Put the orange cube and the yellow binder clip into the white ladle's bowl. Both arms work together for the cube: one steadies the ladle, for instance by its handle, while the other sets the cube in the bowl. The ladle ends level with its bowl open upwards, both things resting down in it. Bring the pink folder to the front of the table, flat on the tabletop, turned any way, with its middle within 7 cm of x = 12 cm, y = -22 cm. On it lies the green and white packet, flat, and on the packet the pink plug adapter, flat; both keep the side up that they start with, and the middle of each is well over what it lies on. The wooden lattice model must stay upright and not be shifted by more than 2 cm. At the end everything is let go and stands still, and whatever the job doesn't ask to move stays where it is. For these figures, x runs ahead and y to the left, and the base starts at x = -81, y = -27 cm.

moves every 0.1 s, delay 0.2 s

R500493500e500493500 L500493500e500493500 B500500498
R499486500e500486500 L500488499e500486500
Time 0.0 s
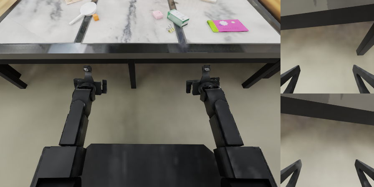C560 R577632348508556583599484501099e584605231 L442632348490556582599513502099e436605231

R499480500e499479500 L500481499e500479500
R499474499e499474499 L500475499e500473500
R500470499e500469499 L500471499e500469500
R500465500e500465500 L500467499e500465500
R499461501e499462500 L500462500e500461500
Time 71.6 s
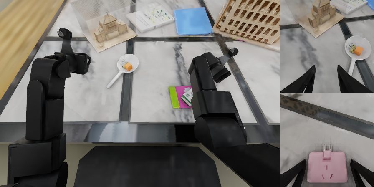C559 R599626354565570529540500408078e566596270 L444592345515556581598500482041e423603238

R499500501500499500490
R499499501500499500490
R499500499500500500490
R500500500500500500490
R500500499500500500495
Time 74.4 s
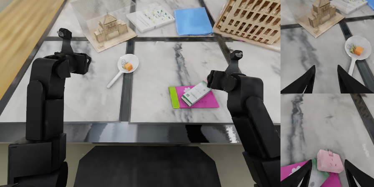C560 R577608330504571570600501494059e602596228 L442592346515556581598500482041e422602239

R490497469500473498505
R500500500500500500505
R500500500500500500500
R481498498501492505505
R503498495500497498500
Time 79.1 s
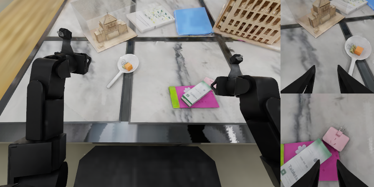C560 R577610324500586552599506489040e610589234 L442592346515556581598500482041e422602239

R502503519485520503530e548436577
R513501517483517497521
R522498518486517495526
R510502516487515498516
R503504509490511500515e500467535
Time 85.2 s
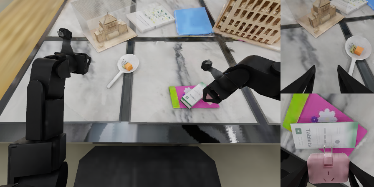C560 R567610312491599510580502560065e633540265 L442592346515556581598500482041e422602239

R501494505
R501494505
R501494504
R501496503
R501497502
R500498502
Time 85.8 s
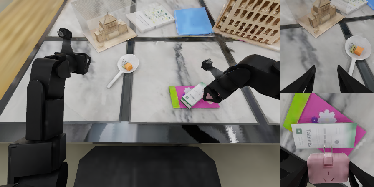C560 R568610313491599511580501560065e633540266 L442592346515556581598500482041e422602239

R500498501
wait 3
R492501507
R484502514500499500500
R475506519
R473509521501498501500
R483512514
R493513508
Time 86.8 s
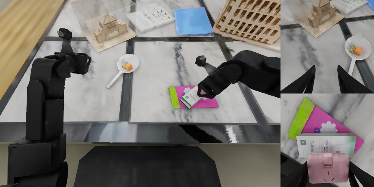C559 R562610317490599513579500562065e631543268 L444592345515556581598500482041e423603238

R498514503
R498516501
R497513498e495502505
R498508498e496499505
R499506496
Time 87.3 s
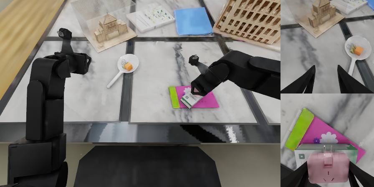C559 R560614320490598515579499562065e628545272 L444592345515556581598500482041e423603238

R498501501
R498501501
R498501501
R498501501
hold
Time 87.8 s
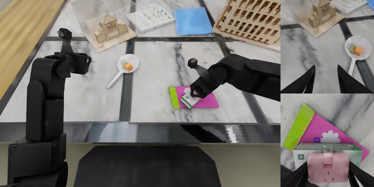C559 R560616319491599513578499562065e627545272 L444592345515556581598500482041e423603238

hold
hold
hold
R500500500499500500536
R500500500499500500536
R500499500500500500525
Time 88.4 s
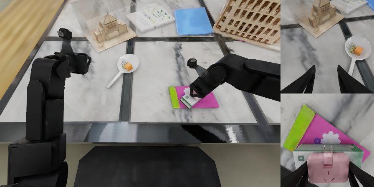C559 R560616319490599513579500562074e627546272 L444592345515556581598500482041e423603238

R500500499500500500506
hold
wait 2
R501491498
R502482497
R502471498
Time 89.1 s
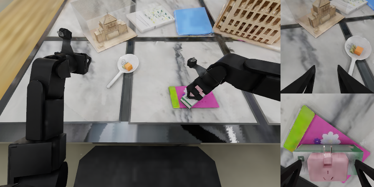C559 R560616319491599512579500562098e627544272 L444592345515556581598500482041e423603238

R504465499
R506458498
R505452496
R504458497
R503467499e507475498
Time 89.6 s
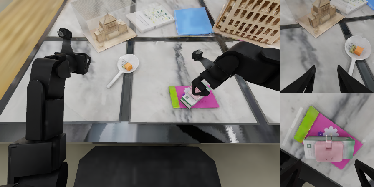C559 R561601317491599510579501562098e630539271 L444592345515556581598500482041e423603238

R502484497e504482500
R504492500
R502500498
R502501497
R502501497
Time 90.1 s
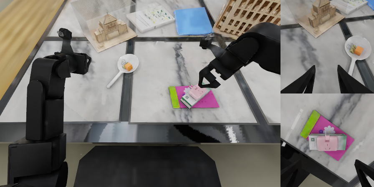C559 R562592317490599513578500562098e632532270 L444592345515556581598500482041e423603238

R502501497
R502501498
R502500499
hold
hold
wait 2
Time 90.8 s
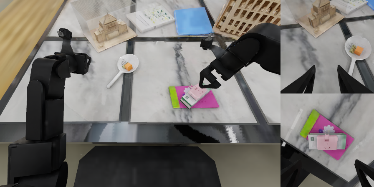C559 R562592317491599513579500562098e632532270 L444592345515556581598500482041e423603238

hold
hold
hold
hold
hold
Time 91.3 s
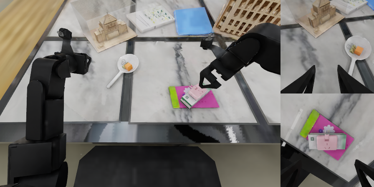C559 R562592317491599513579499562098e632532270 L444592345515556581598500482041e423603238

hold
hold
hold
hold
hold
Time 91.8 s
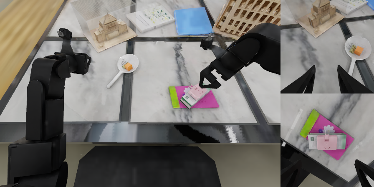C559 R562592317491599513579499562098e632532270 L444592345515556581598500482041e423603238

done
